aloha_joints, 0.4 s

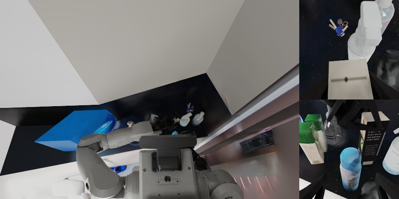R joints 53 -13 -2 131 -2 -7 22, 288 -165 135, 82 46 -36, 49 -87 0, 67. L joints 39 34 -80 -113 57 34 -21, 432 -143 148, 41 -67 -62, -85 -53 1, 50. Camera 46 57 1301, 44 -1 -90, -3 -100 0
[0.675, 0.591, -1.390, -1.965, 0.989, 0.585, -0.364, 0.56, 0.919, -0.219, -0.040, 2.287, -0.027, -0.128, 0.384, 0.74]

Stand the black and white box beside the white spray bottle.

[0.675, 0.591, -1.390, -1.963, 0.989, 0.584, -0.364, 0.51, 0.921, -0.213, -0.040, 2.292, -0.024, -0.122, 0.379, 0.75]
